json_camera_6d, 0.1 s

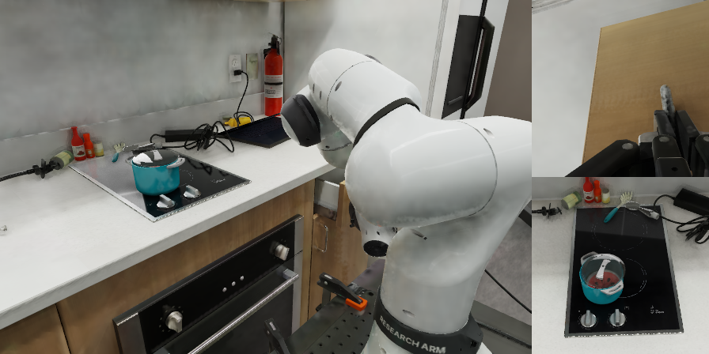R 413 31 1221, 35 -47 81, -18 81 55, 9. Camera 587, 0 -92 -39
{"arm": {"position": [0.413, 0.031, 1.221], "rotation": [0.920, 0.337, -0.200, -0.178, 0.814, 0.552], "gripper": 0.009}}

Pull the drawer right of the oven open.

{"arm": {"position": [0.463, 0.051, 1.177], "rotation": [0.918, 0.353, -0.178, -0.206, 0.812, 0.547], "gripper": 0.000}}
